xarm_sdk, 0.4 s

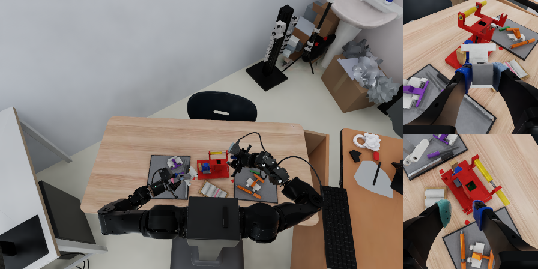R 299 -88 243, 33 58 -75, 86 -51 -1, 23. L 239 142 170, 52 -80 -29, -81 -57 14, 20. Camera -111 17 1246, 47 2 -88, 2 -100 -2
right.set_servo_cartesian([299.0, -88.0, 242.8, -179.3, -41.7, 59.2])
right.set_gripper_position(208)
left.set_servo_cartesian([238.9, 141.8, 169.6, 154.6, -71.0, -30.4])
left.set_gripper_position(179)

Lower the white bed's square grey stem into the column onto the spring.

right.set_servo_cartesian([291.7, -69.9, 242.1, -180.1, -48.3, 56.2])
right.set_gripper_position(219)
left.set_servo_cartesian([242.2, 125.7, 181.8, 97.3, -75.9, 31.8])
left.set_gripper_position(0)
